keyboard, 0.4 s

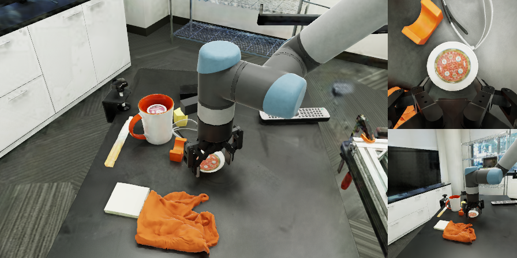R 51 548 508, 1 100 -1, 89 -1 45, 78. Camera 577, 1 65 76, 100 -1 0

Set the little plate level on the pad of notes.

> r2 x10
